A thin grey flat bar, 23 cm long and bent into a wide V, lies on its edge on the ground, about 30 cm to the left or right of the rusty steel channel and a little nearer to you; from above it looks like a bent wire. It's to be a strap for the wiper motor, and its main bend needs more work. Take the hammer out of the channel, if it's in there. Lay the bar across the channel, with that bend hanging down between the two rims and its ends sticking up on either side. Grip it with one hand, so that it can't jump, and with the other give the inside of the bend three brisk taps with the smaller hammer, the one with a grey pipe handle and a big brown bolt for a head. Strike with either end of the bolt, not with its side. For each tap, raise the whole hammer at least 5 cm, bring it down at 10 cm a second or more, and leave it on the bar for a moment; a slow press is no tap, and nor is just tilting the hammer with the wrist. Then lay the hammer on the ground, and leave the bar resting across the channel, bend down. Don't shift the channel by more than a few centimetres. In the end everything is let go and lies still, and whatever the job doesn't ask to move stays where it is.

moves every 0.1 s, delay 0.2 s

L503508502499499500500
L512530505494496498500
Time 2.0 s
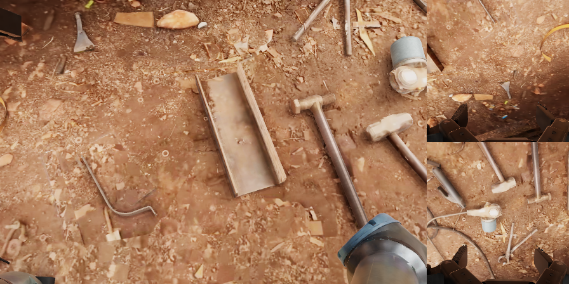C566 R609613340500588547400497505087 L415613345501589546400499504087

L522562510488492497500
L526594511482487495500
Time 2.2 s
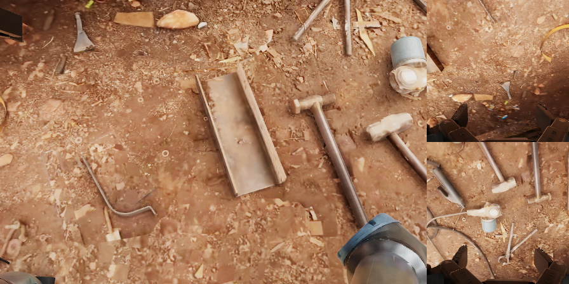C566 R609613340500588547400497505087 L415615345501589545400499504087

L523618508479483494500
L515632498476480493500
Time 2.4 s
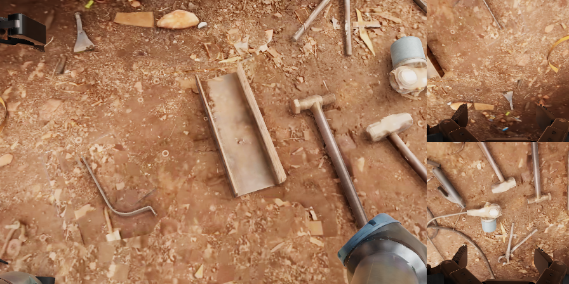C566 R609613340500588547400497505087 L420627347501593537400501498087

L505636487474478493500
L496630474474477493500
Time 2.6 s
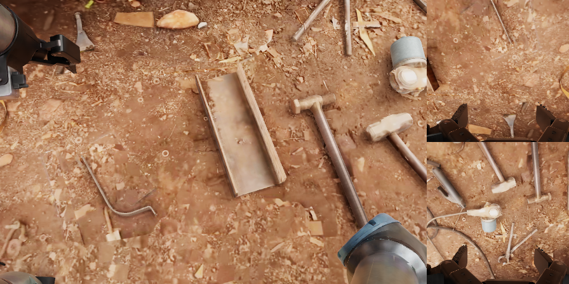C566 R609613340500588547400497505087 L424649348501597524401504487087

L488616465476477494500
L485595460479479495500
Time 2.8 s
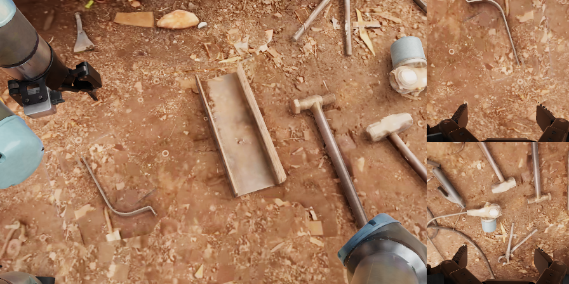C566 R609613340500588547400497505087 L424680344504600504405505468087

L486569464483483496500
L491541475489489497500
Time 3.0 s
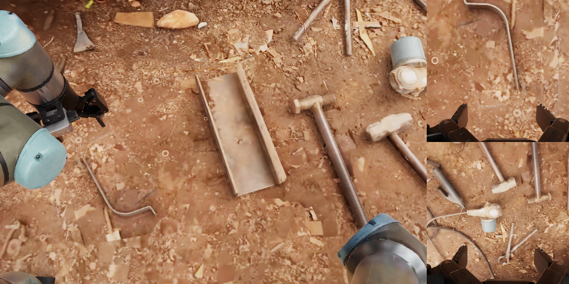C566 R609613340500588547400497505087 L423695339507600494409503458087

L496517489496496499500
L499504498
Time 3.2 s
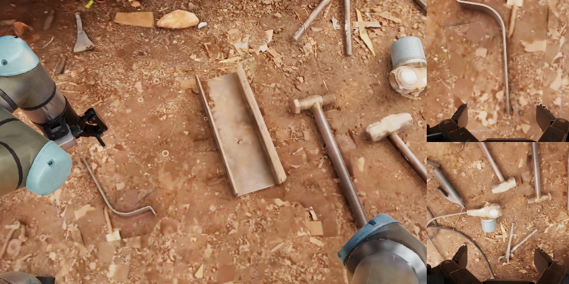C566 R609613340500588547400497505087 L420706332510598484414501449087

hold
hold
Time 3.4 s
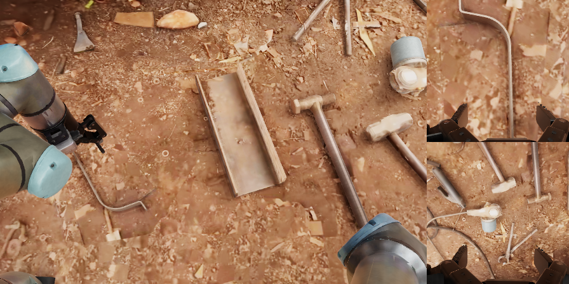C566 R609613340500588547400497505087 L419709331511598482415500447087

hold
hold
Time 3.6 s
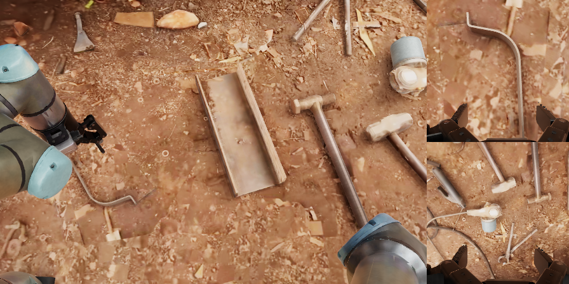C566 R609613340500588547400497505087 L419709331511598482415500447087

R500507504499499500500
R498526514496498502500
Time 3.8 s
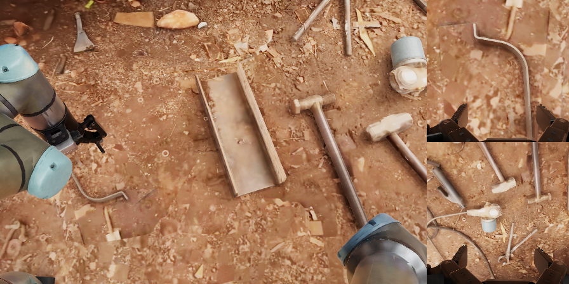C566 R609613340500588547400497505087 L419709331511598482415500447087

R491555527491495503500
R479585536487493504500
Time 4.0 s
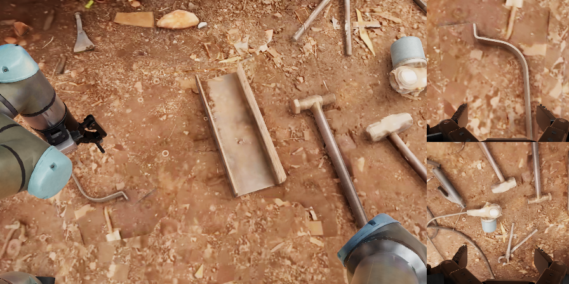C566 R609614341499588547400497504087 L419709331511598483415500447087

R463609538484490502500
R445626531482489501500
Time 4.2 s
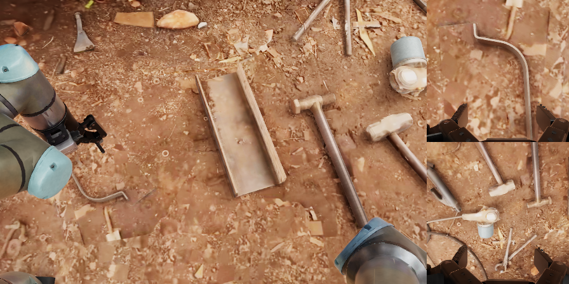C566 R606629348495592539400495500087 L419709331511598483415500447087

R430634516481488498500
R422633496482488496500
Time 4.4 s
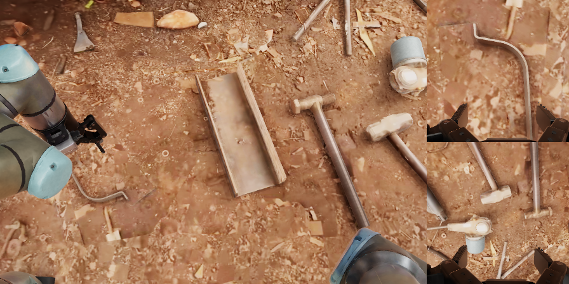C566 R600646353492595531400494495087 L419709331511598483415500447087

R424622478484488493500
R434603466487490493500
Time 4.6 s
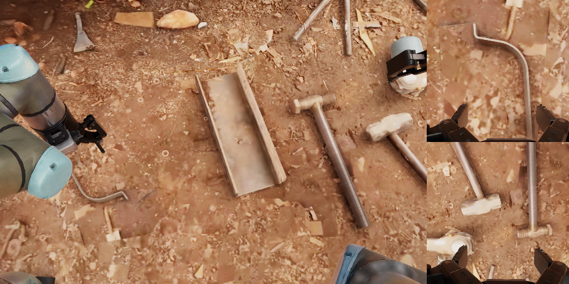C566 R587670356492598519401494488087 L419709331511598483415500447087

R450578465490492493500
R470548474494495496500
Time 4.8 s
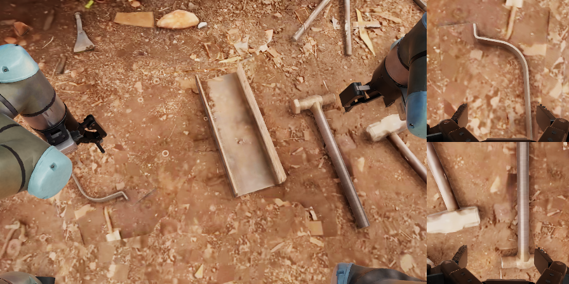C566 R570697350496600507402498480087 L419709331511598483415500447087

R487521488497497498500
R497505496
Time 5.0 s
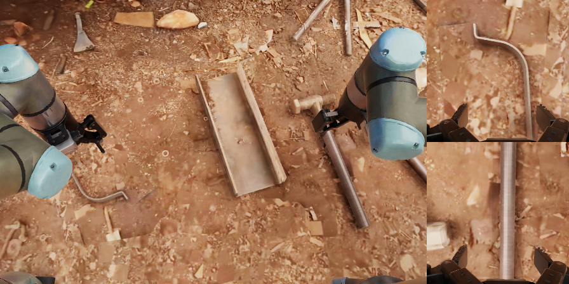C566 R565705345499600503403499477087 L419709331511598483415500447087

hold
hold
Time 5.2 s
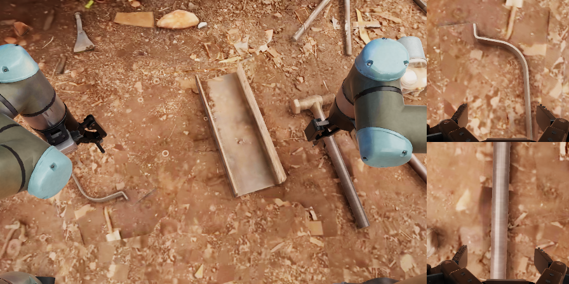C566 R563709343499600501403500475087 L419709331511598483415500447087

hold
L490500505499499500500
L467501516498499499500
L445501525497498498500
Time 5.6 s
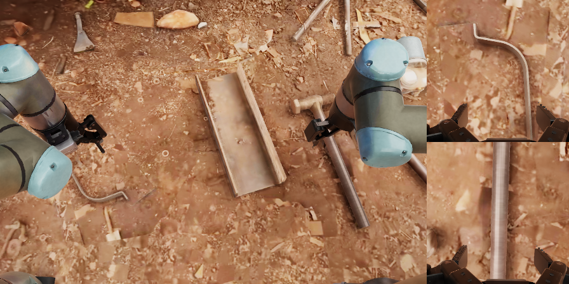C566 R563709343499600501403500475087 L419709331511598483415500447087

L448501522497498498500
L471500511
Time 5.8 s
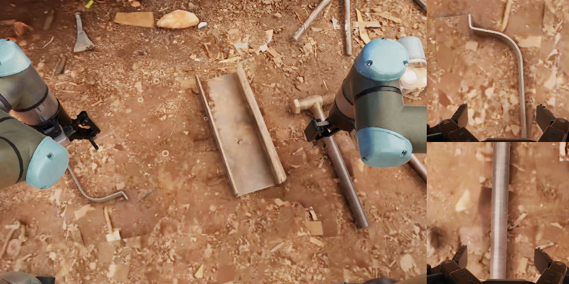C566 R563709343499600501403500475087 L413709334512598481416500446087

L492500502
hold
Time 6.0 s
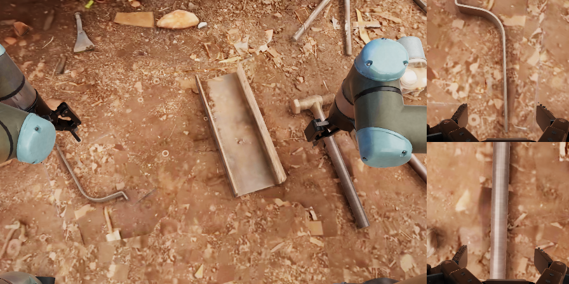C566 R563709343499600501403500475087 L404709338513597480416500445087

hold
hold
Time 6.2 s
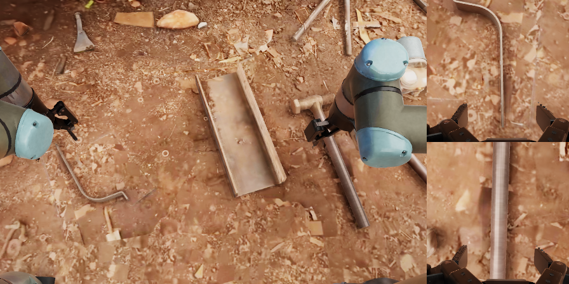C566 R563709343499600501403500475087 L403709338513597479416500445087

R500503501500500500460 L500502499500500500460
R500505501500500500460 L500504499500500500460
R500507501500500500462 L500505500500500500460
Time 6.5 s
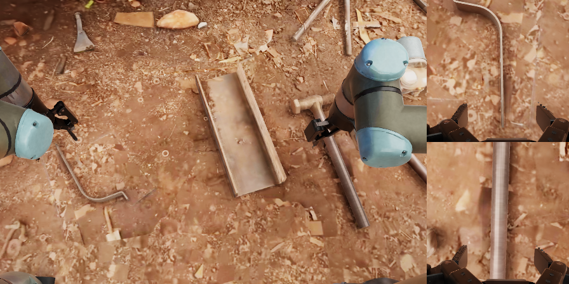C566 R563709343499600501403500475086 L403709338513597479416500445087

R500506500500500500479 L500504500500500500469
R500506500500500500495 L500504500500500500485
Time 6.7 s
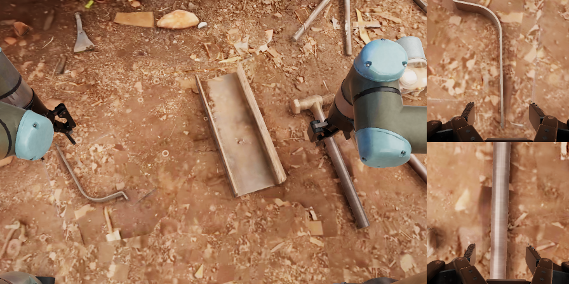C566 R563710343499600501403500475060 L403710338513597480416500445064

R500505501 L500504500500500500495
R500505501 L500504500
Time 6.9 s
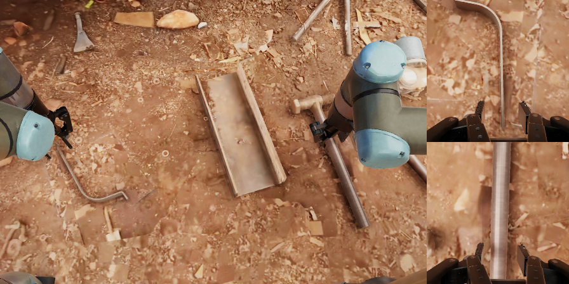C566 R563711343499600501403500475047 L403711338513597480416500445042

R500503501 L500502500
R500503500 L500502499
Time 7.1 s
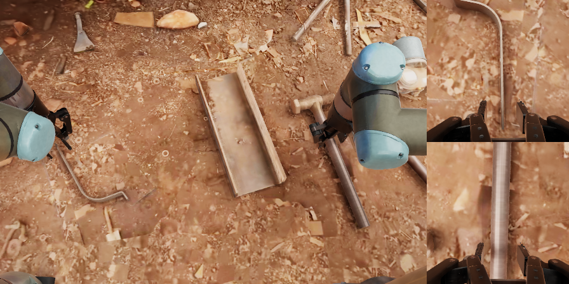C566 R563712344499600501403500475047 L403711338513597480416500445041

R500503500 L500503500
R500503500 L500503500
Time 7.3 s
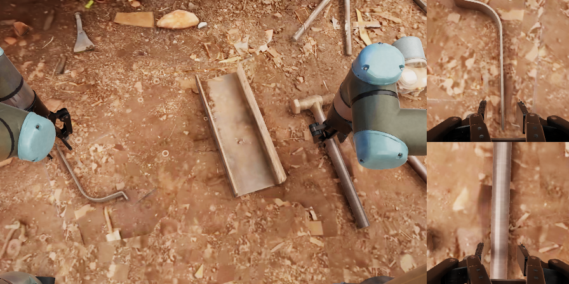C566 R563712344499600501403500475047 L403712338513597479416500445041

R500503500 L500503500
R500503500 L500503500
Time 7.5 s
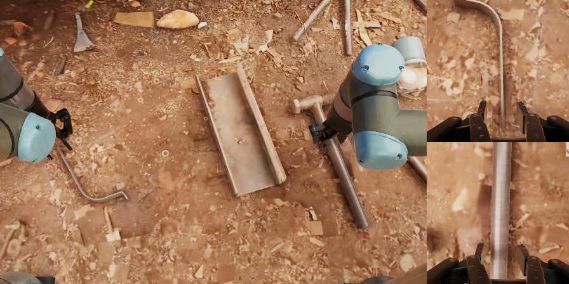C566 R563713344499600501403500475047 L403712338513597479416500445041

R500504500 L500503500
R500503500 L500503500
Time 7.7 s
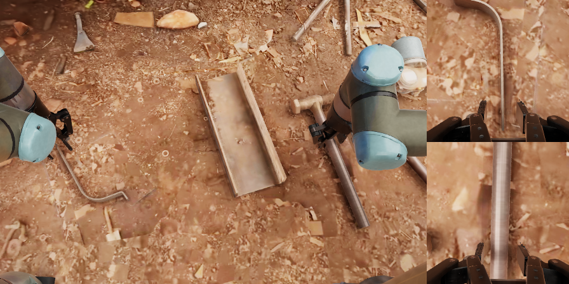C566 R563713344499600501403500475047 L403713338513597479416500445041

R500503500 L500503500
R500503500 L500503499
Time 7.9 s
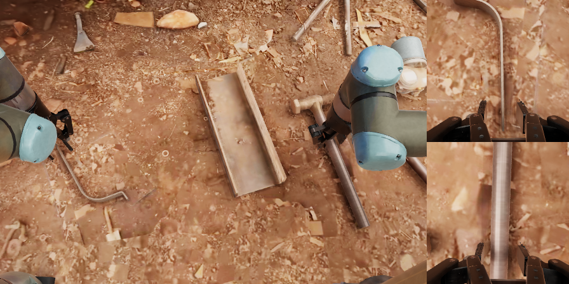C566 R563714344499600501403500475047 L403713338513597479416500445041

R500504500 L500503500
R500504500 L500503500
